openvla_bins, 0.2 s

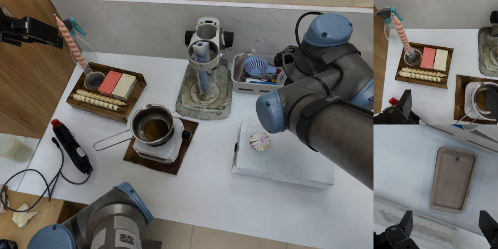R 297 -40 741, 9 45 89, 98 -20 0, 80. L -289 -162 493, 18 -3 98, 98 10 -18, 88. Camera 753, -9 -44 -89

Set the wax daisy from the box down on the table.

104 143 96 126 110 92 234 128 128 128 128 128 128 255
